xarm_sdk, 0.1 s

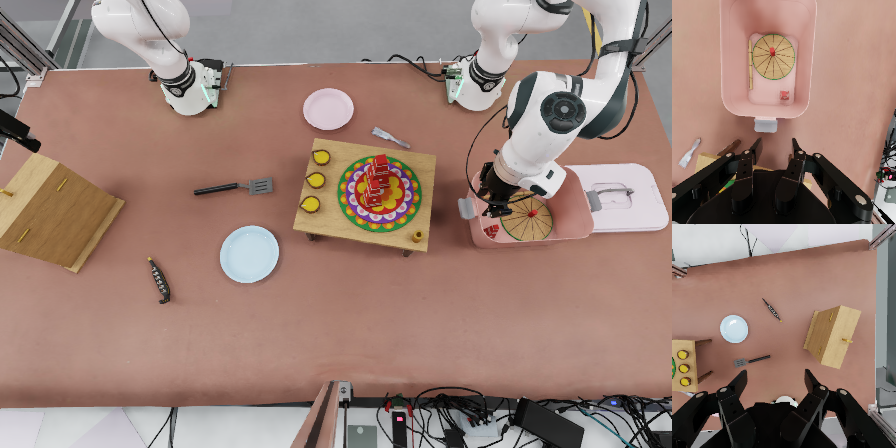R 515 -578 514, 0 3 -100, -12 -99 -3, 89. L 527 395 247, 3 3 -100, 99 11 3, 51. Camera 869 35 1046, -34 -2 -94, 0 100 -2
right.set_servo_cartesian([515.1, -577.8, 513.8, -178.0, 0.1, -7.1])
right.set_gripper_position(850)
left.set_servo_cartesian([526.7, 395.4, 247.0, 178.3, -1.8, 96.1])
left.set_gripper_position(490)

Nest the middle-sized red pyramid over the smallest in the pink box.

left.set_servo_cartesian([516.2, 352.0, 264.1, 179.8, -0.2, 96.9])
left.set_gripper_position(484)
